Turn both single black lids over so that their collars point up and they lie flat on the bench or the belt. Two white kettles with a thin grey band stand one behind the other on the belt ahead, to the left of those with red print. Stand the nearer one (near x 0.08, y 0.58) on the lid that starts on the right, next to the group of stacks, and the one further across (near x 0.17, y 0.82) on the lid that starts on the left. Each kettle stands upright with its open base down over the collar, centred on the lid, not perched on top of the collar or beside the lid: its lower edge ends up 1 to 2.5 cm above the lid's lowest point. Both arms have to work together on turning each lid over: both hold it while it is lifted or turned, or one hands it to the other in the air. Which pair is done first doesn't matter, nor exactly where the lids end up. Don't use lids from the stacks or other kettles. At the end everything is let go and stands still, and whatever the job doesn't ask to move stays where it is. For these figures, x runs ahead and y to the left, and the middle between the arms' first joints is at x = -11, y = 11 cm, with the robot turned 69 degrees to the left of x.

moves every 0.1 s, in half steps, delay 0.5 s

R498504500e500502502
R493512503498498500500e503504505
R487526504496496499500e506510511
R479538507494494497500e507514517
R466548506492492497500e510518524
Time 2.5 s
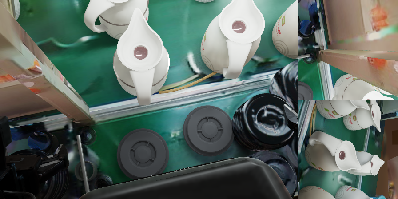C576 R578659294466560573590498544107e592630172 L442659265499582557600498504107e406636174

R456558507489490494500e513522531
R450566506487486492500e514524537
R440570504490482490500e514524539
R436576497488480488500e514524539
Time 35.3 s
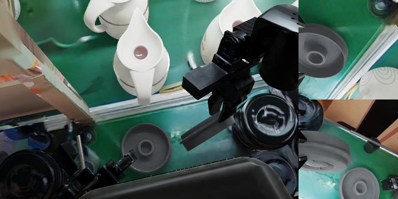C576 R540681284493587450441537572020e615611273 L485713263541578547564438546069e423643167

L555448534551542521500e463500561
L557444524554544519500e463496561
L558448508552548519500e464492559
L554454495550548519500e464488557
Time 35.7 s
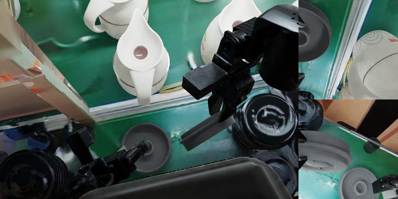C576 R540681284493587450441537572020e615611273 L492706274543567561578439512069e418645176

L549460484546546518500e467484553
L543468473542546517500e468482547
L536474466538544517500e471480542
L527484462534540516500e474480536
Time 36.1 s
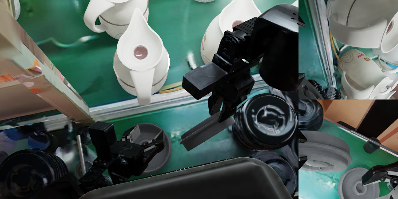C576 R540681284493587450441537572020e615611273 L503696279555549568582456464069e411644187

L521490461528534515500e477482531
L514496466520528512500e482484523
L511496473515522507500e487488516
L505498485509512506500e492492511
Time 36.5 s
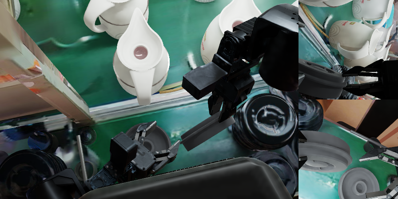C576 R540681284493587450441537572020e615611273 L511689275569537562571480432069e405642196

L501502492e497496506
L503498496
hold
hold
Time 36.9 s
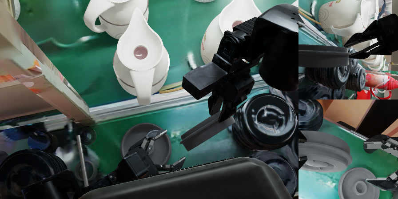C576 R540681284493587450441537572020e615611273 L515687267580533550553502415069e401638201

hold
hold
hold
hold
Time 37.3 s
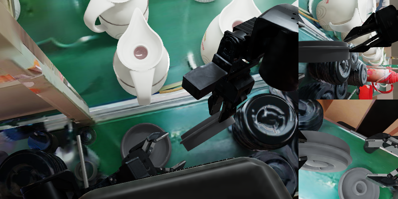C576 R540681284493587450441537572020e615611273 L515687266580534549551504414069e402639203

hold
L515508509e513512506
L546522528498500498500e543538523
L574528543496500497500e569554536
L567522536e562544531
L533506520e530520515
L507502507
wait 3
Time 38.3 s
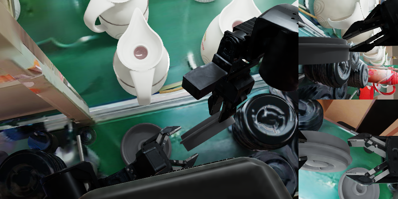C576 R540681284493587450441537572020e615611273 L525692271580534549551502414069e408644206

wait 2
L500500502498500498460
L500500500498500498460
L500500500500500500460
L500498498500500500460
L500498498500500500460
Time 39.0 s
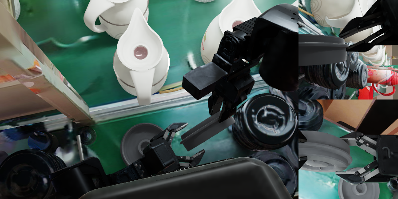C576 R540681284493587450441537572020e615611273 L527692273580534549551502414069e411646208

L502498500500500500460
R500500500500500500540 L502500500
R500500500500500500540
R500500500500500500540 L500502500
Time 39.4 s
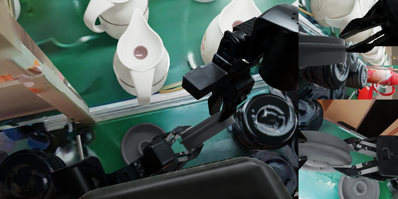C576 R540681284493587450441537572020e615611273 L527692273581534548551501414042e411646208

R500500500500500500540 L500504500
R500500500500500500537 L508510503494494497490
R500500500500500500525 L515516507487490496490
R500500500500500500511 L515516509479484494490
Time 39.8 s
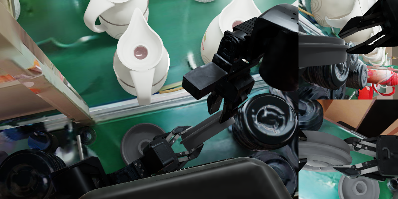C576 R540681284493587450441537572036e615611273 L527692273581534548551501414042e411646208

Re499488508 L510512512477480494490
Re499486508 L511508508475480494490
R501498506 L511506506473478491490
L511502508473478491490
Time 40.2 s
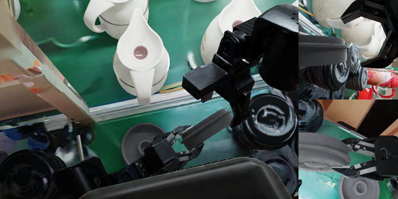C576 R540681284493587450441537572089e615611273 L528694274580535550553498415042e413647208

L511504506471478491490
L511502508473476491490
L511504508473476491490
L511504506471478491490
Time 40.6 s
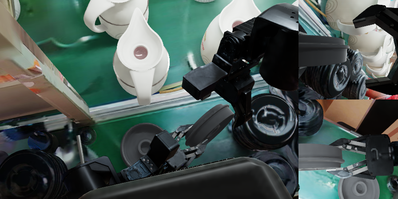C576 R540681284494586450441537572096e615609273 L530696275574541554564481426042e418650206

L509506508471478491490
L509506508473478491490
L509508508473478493490
L511508508471478493490
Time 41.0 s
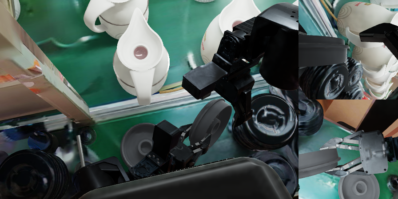C576 R540680284494587450441537572096e614609274 L532697277567548557574463444042e424653203

L511506508471476491490
Re499490506 L509506506473476491490
Re499490506 L509508506471478491490
L511508506471478491490
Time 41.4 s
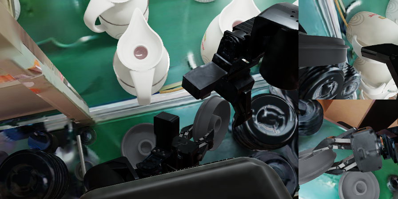C576 R539681284494587450441537572096e614609274 L534699278560557556579448468042e432656200

L509506508473476491490
L511506506471476491490e525504510
L509508506471478491490e519502517
L511506508475480494490
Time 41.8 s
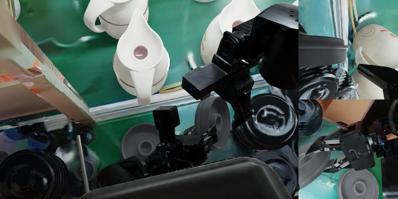C576 R539681284493586450441537572096e614608274 L536700279555564553579440491042e440658197

L513504506473478491490
L513506506473478491490e524502514
L509510506473480493490e512500522
L510514504483488495490
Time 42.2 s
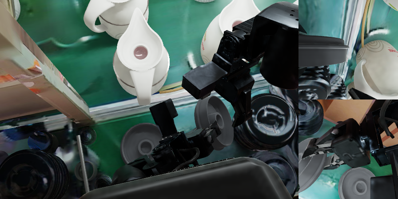C576 R540681284494587450441537572096e614608274 L538702281550573547574436521042e448658197

L510516504490492496490
L502524500494496499490e488500520
L500526500e477500527
L493524495502502502508
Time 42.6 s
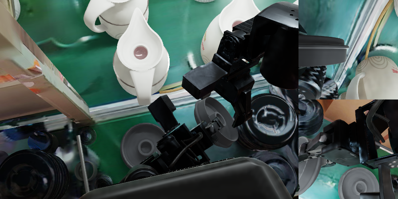C576 R539681284494587450441537572096e614608274 L539703282547579539565439545042e453659199

L488518488
L485516483500502500514
L485512483e465498504
L485512483500500500496e464498508
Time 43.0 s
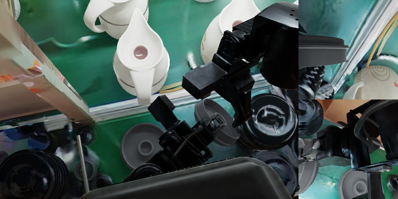C576 R539681284494587450441537572096e614608274 L541707282547580538562440551042e453659202

L484512487502502502490
L486512485500502500495
Re499490506 L484514485
Re499490506 L483518483
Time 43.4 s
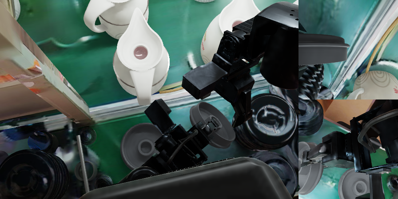C576 R539681284493587450441537572096e614608274 L538710280547580537562440551054e448659202

L482520485e475496502
L482522485e475496504
L482522485
L481524483
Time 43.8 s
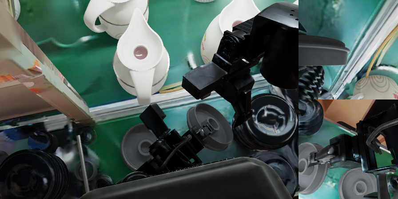C576 R539681284493586450441537572096e614608274 L535712278547579538562439550046e443658202

L479528482
R500500500500500500460 L479530480497502504514
R500500500500500500460 L479532480
R500500500500500500460 L492528488
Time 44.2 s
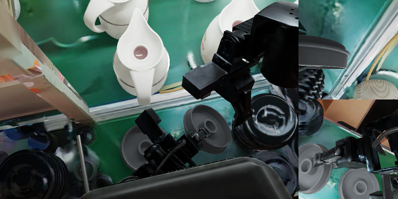C576 R539681284494587450441537572096e614607275 L533714276548579539561439550049e440658202

R500500500500500500477 L503524496498500500496
R500500500500500500489 L505516497500500500494
L499504494e490498510
L493500491500502500504e483496507
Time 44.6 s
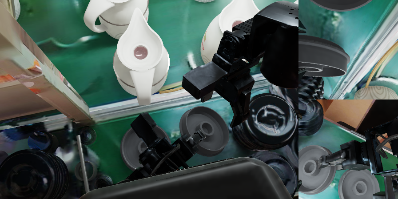C576 R540680284494587450441537572067e614607275 L529718274547580538562440550061e438657201

L493494493500502502513
L497488495500500500511
L497486495500500500506
L493490495
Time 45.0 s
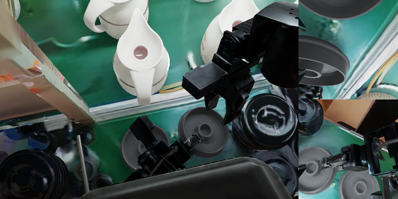C576 R540681284494587450441537572045e614606275 L529721273547580538562440550058e438657200

L494490497
L494492497
L494492499
L496492499
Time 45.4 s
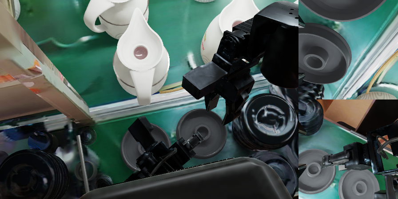C576 R540681284494587450441537572044e614606275 L528719272547580538562440550069e435657201

L496494499
L496496497
L494496497
L494496497
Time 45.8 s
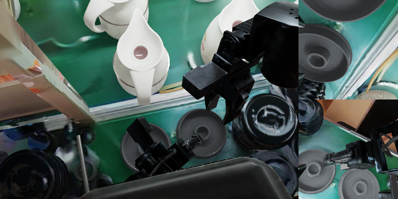C576 R540681284494587450441537572044e614606275 L527717271547580538563440550069e434657200

L496496499
L496498499
L496498499
L496498499
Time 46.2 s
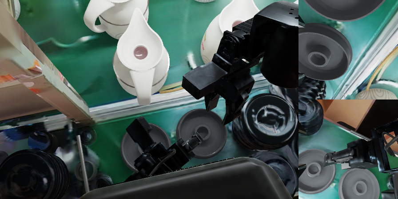C576 R540681284494587450441537572044e614606275 L527716271547580538562440550069e434656200

L496496499e491498507
L496496499e491498507
L498496498
L499496496
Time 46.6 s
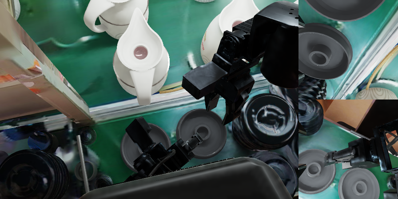C576 R540681284494587450441537572044e614606275 L527715271547580538562440550069e433656200

L499498496
L499498496
hold
hold
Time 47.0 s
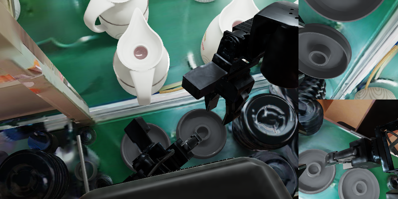C576 R540681284494587450441537572044e614606275 L526714271546580538562440550069e432656200

L499502496
L499502496
hold
hold
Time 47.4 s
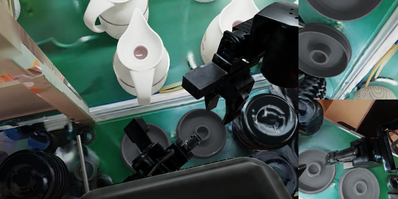C576 R540681284494587450441537572044e614606275 L526713271546580538562440550069e432656200

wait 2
L494500501e491498503
L478494500502504500500e471490505
L453484504506506501500e443480511
L429474502508508501500e416466514
L411466497508508503500e400450516
L400456493505510505500e390434516
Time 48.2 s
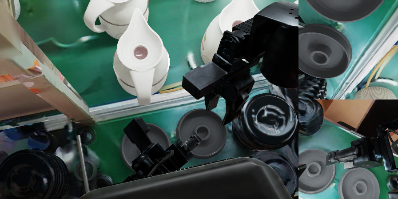C576 R540681284494587450441537572044e614606275 L526713270546580538563440550069e430655200

L393446486503510505500e384416513
L390438479503508505500e388400505
L393432472501508504500e395386496
L400428467497506504500e411380489
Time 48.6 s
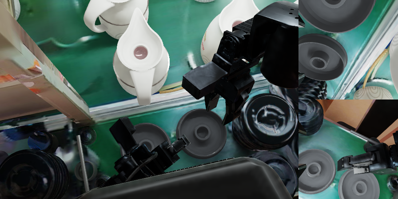C576 R540681284494587450441537572044e614606275 L513709269548579537565439545069e415648202

L409426464495502505500e426378481
L425428463495498505500e443382476
L441432468497496504500e460394473
L454442472497496504500e474410471
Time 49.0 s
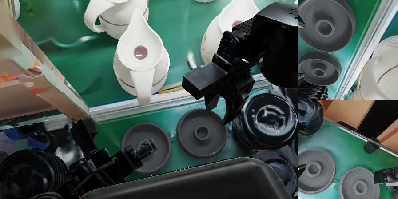C576 R540681284494587450441537572044e614606275 L494699264549580535569440541069e396633203

L467456478498496502500e484434477
L484474489e492460485
L492490499e497486495
L498496502
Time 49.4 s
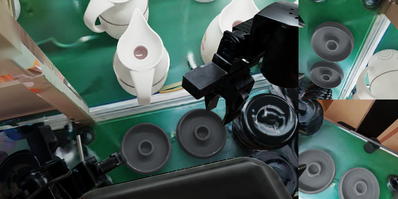C576 R540681284494587450441537572044e614606275 L475683255546583531570444544069e381608198

hold
hold
hold
hold
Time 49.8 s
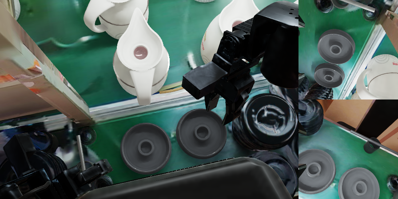C576 R540681284494587450441537572044e614606275 L471677252545584530570446546069e378597195

R494504499502500502500e500504498
R478512498502504511500e501512494
R458520495505508519500e502524486
R442528492506514527500e502536478
R427530490504518535500e503544470
R424530495506524537500e504548462
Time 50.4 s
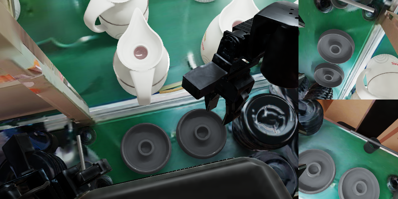C576 R539681284493587451441537572044e614607275 L471677252545584531570445546069e378596195

R425526501505532539500e508550455
R430520506505538539500e509550447
R443518515506542537500e510546441
R458514519505542533500e510540439
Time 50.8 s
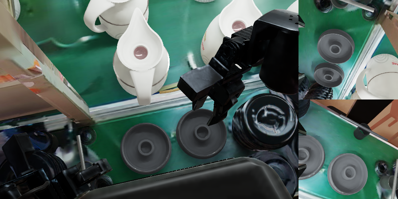C576 R529685285475587457442523578044e615612272 L471677252545584531570445546069e378596195

R478514525504544527500e510534441
R491512529502542523500e511526445
R502512525501534516500e510520453
R507510519502526511500e506514463
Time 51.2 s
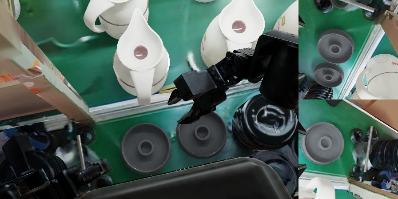C576 R514688288442577474460501592044e616620263 L471677252545584531570445546069e378596195

R507506509501516506500e504508474
R504504501499508504500e502504488
hold
hold
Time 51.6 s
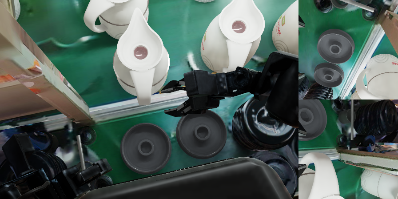C576 R509690296424564498490491599044e618626252 L471677252545584531570445546069e378596195

hold
hold
R485516504e483516505
R443550511e447550515
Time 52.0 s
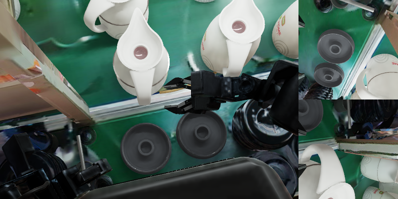C576 R510691298421561507501490600044e618629248 L471677252545584531570445546069e378596195

R403572508498498502500e412572526
R407556500498496502500e419558523
R450522498e459526513
R486502500
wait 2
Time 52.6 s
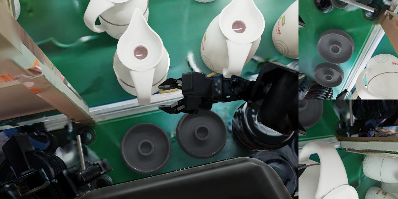C576 R504698299421562507501490600044e614633249 L471677252545584531570445546069e378596195

hold
R498500500500500500460
R498500500500500500460
R500500500500500500469
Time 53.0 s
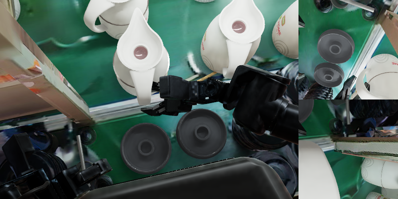C576 R495703299421561505500491600044e605639252 L471677252545584531570445546069e378596195

R500500500500500500479
R500500500500500500479
R500500500500500500479
R502488500
R504478501
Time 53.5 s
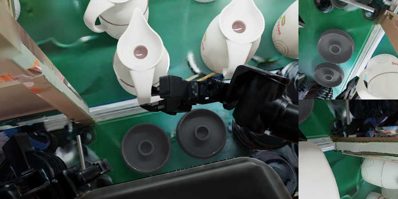C576 R495703299421561505500491600022e605639252 L471677252545584531570445546069e378596195

R504468503
R499460504
R497456506
R499458506
R499458508
R499458506
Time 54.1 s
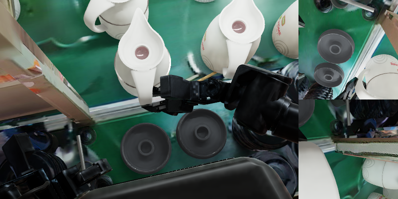C576 R496701298422562505500492600022e607638252 L471677252545584531570445546069e378596195

R499456506
R501458506
R499468508
R495480507
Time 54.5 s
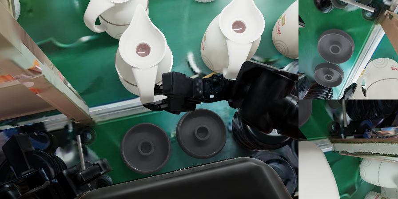C576 R497696298422562505500492600022e609636252 L471677252545584531570445546069e378596195

R495488505
R493488505
R493488505
R493488505
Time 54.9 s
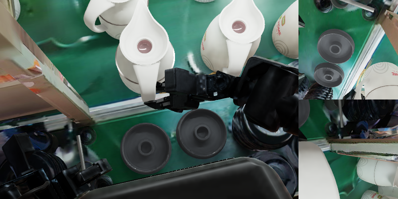C576 R498690298422562505500492600022e611634253 L471677252545584531570445546069e378596195

R495488503
R496492501
R498496502
hold
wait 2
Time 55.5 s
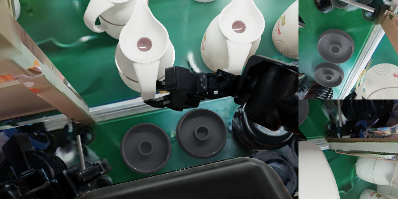C576 R497689299421561505500491600022e611634253 L471677252545584531570445546069e378596195

hold
R498494477496494499490e502496502
R494478418482478497490e509488506
R499462348469460493490e515480509
R512450311463450490490e519476509
R526448324466452488490e517476509
R526462381477468492490e511484506
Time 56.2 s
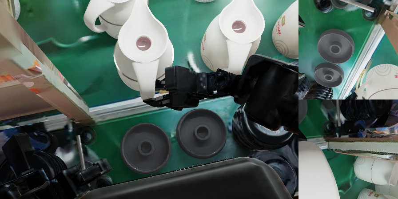C576 R497688298421561504498492600022e612633253 L471677252545584531570445546069e378596195

R514484452490488496490e506492501
R508502489
R505504495
R503504494
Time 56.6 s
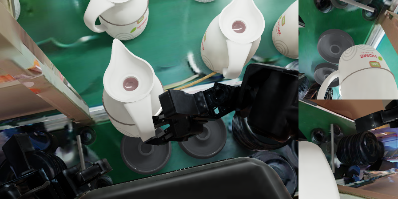C576 R498680268428562469471514595022e614631254 L471677252545584531570445546069e378596195

R503504494
R503502494
R503502496
R502502498
